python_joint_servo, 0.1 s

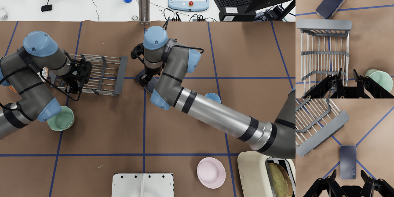R joints 38 -36 70 -85 114 17, 552 -48 69, 0 0 -100, 70 -72 0, 87. L joints -45 -116 -97 -95 -120 40, 509 290 95, 0 0 -100, -99 13 0, 46. Camera 188 -17 791, 35 -1 -94, -1 -100 1
right.servo_j([0.656, -0.622, 1.228, -1.492, 1.996, 0.298])
right.gripper.move(0.087)
left.servo_j([-0.784, -2.018, -1.697, -1.664, -2.091, 0.690])
left.gripper.move(0.046)

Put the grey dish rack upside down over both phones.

right.servo_j([0.666, -0.627, 1.265, -1.528, 2.001, 0.291])
right.gripper.move(0.088)
left.gripper.move(0.045)
